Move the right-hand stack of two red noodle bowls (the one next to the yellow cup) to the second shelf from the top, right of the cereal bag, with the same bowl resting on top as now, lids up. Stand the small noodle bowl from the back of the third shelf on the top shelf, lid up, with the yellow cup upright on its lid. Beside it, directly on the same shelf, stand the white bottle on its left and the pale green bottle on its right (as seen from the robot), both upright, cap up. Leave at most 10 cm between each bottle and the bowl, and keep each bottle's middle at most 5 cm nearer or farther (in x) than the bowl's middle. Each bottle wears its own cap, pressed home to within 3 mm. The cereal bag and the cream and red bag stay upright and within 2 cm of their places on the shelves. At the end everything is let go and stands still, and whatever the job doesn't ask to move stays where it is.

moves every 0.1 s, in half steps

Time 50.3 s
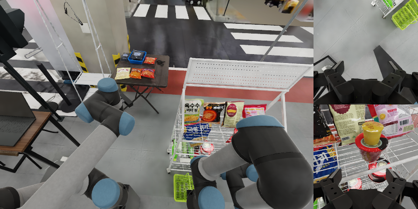C549 R647713341533558575592499460084 L450664354501600500569499427085

R497500498
hold
hold
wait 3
R503504500
R510514497498498499500
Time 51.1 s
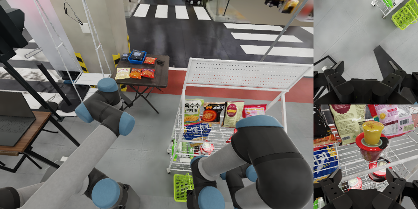C549 R647713341533558575592499460084 L450664354501600500569499427085

R519530494
R530550489497496498500
R541572483496494499500
R548594477493494500500
R551616472493492500500
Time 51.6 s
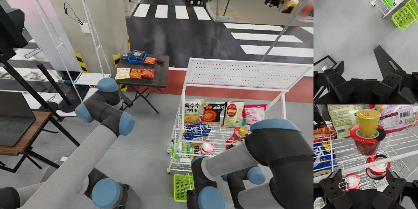C549 R651722339531559574593499462084 L450664354501600500569499427085

R550640467492490501500
R545660463492490501500
R536678462492488501500
R522692462493488500500
R504702463493488500500
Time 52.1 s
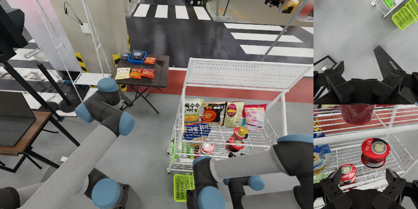C549 R657742334527562573594498467084 L450664354501600500569499427085

R485706465493488500500
R467706470494488501500
R452700474494486501500
R439688479494488501500
R430672485497488500500
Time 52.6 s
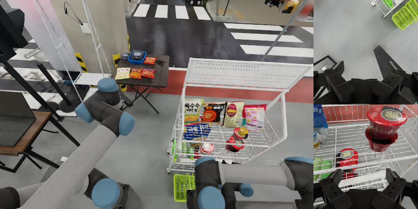C549 R654772329522565573596498473084 L450664354501600500569499427085

R426652490497490500500
R429628494497490500500
R436602497498492499500
R452574498
R467548499
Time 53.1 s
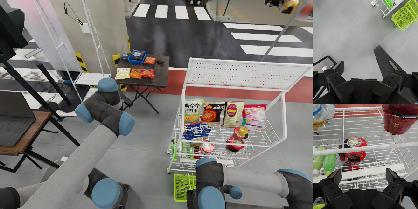C549 R643792328518566573598498478084 L450664354501600500569499427085

R481528499
R491516499
R496508499
R498504499
hold
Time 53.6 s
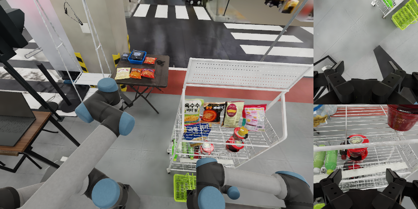C549 R641795328518566573598497479084 L450664354501600500569499427085

hold
R498512506
R490538522500498500500
R471578548502494501500
R442622579502490501500
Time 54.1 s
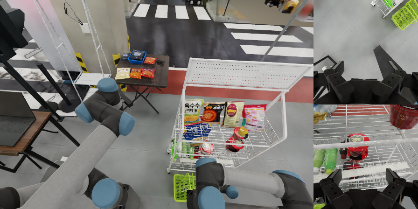C549 R640800330517565574598497479084 L450664354501600500569499427085

R404664606504486501500
R360692624507484500500
R376656601507486500500
R338662599509484501500
R304660588510484502500
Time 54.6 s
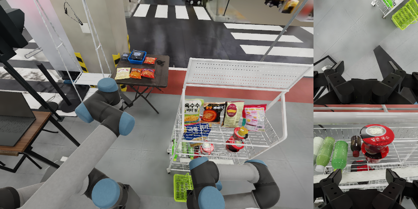C549 R626822344513564576599497486084 L450664354501600500569499427085

R337626566509486501500
R307626556510486502500
R299616540510486502500
R299604526512486504500
R330582513509488504500
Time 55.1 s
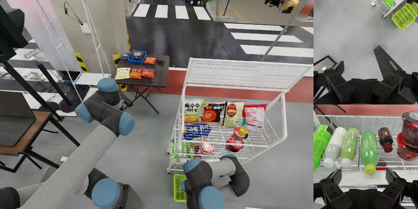C549 R595844354506559580600499493084 L450664354501600500569499427085

R379554506508492503500
R426532502503494502500
R460516501
R480506501
R492502501
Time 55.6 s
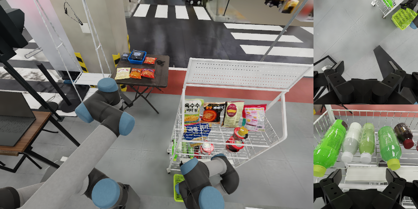C549 R583849354503558582600500496084 L450664354501600500569499427085

R494500501
hold
hold
hold
hold
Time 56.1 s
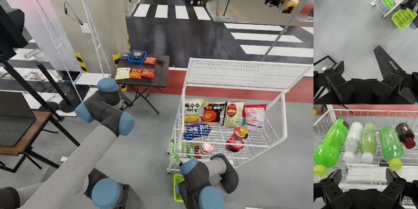C549 R582849354502558582600500497084 L450664354501600500569499427085

hold
hold
R505504511502502501460
R507508522502504501460
R508510530502506504460
R508512537502506504490
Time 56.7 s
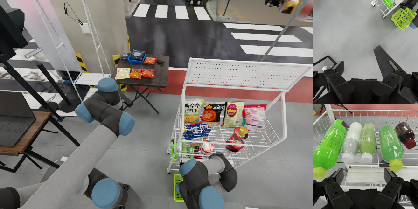C549 R583850356503557582600501495071 L450664354501600500569499427085

R507512539502506504461
R507512539502506504475
R508510537502506504489
R508510535502506504495
R507508529503506502500
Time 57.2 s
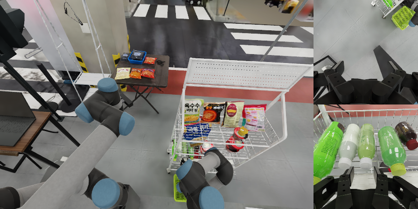C549 R584851361504557582600503493039 L450664354501600500569499427085

R505508528
R504508525
R506508523502502501500
R507508522
R505506518
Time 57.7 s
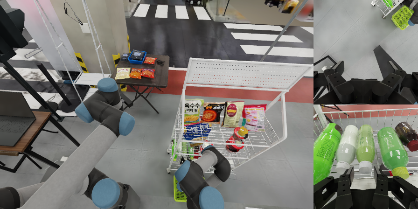C549 R584853365505556583599505491039 L450664354501600500569499427085

R504508515502502501500
R504508512
R505508511
R503510510
R501510508
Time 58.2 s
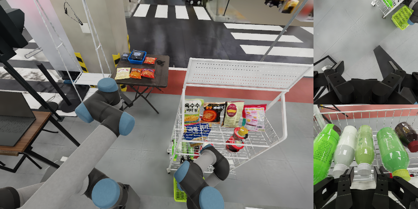C549 R585854367506556583599505490039 L450664354501600500569499427085

R501510508
R500510507
R499508504
R500508503
R500508503
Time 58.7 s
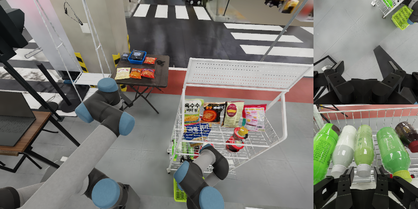C549 R585855368506555583599505490039 L450664354501600500569499427085

R500508503
R499510502
R498510503
R498510503
R498510503
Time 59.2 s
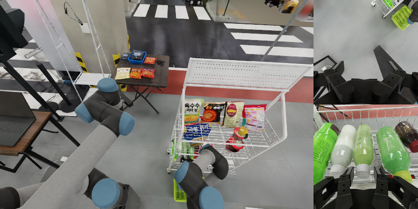C549 R586856369506555583599505490039 L450664354501600500569499427085

R498510503
R499510502
R497510500
R497508500
R498506499
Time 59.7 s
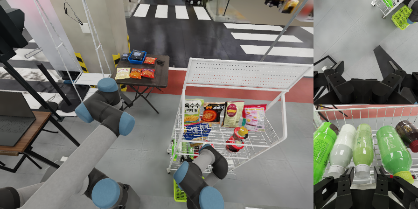C549 R586856369506555583599505490039 L450664354501600500569499427085

R497506498
R497504498
R497504498
hold
hold
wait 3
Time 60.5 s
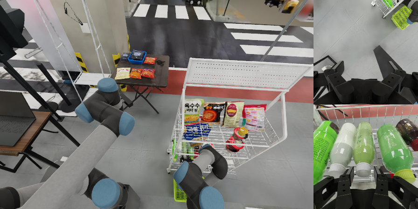C549 R585857369506556583599505490039 L450664354501600500569499427085

R500500500500500500478
R500500500500500500478
R500500500500500500478
hold
R502500501500500500484
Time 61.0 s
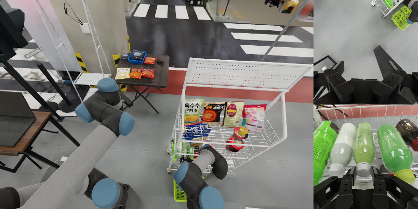C549 R585857369506556583599505490029 L450664354501600500569499427085

R502500501500500500488
R500500500500500500488
R500500500500500500488
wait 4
R501488498
R502476494503500500490
R503470492504498498490
R504460491505498496490
R507456490506498495490
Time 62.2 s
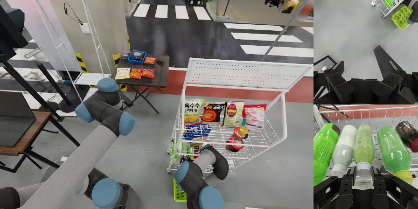C549 R585855368505555583599505490029 L450664354501600500569499427085

R507450490506498495490
R507448490506498495490
R507452490506498495490
R508450489506496495490
R508450489506496495490
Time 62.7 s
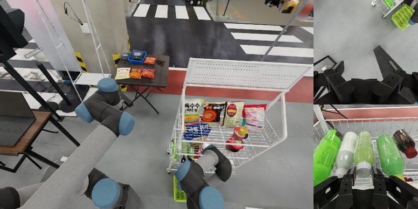C549 R585848366505553585600503492029 L450664354501600500569499427085

R509450487506496495490
R509448487506494495490
R508456489505496496490
R508456489505496496490
R509456487505494496490
